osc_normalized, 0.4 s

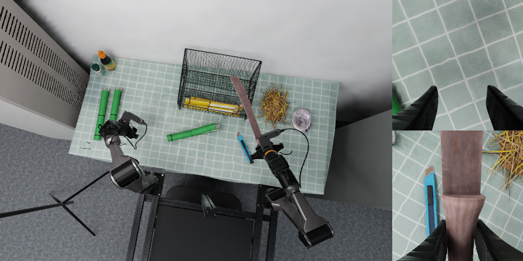R 219 -206 163, 43 7 -90, 45 -88 14, 26. L 244 423 79, 22 -11 -97, -41 -91 1, 47. Camera 40 73 1308, 19 2 -98, 11 -99 0

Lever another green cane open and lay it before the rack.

[0.000, 0.000, 0.000, 0.000, 0.000, 0.000, 1.00, 0.010, 0.334, 0.007, 0.001, 0.003, 0.312, 0.04]
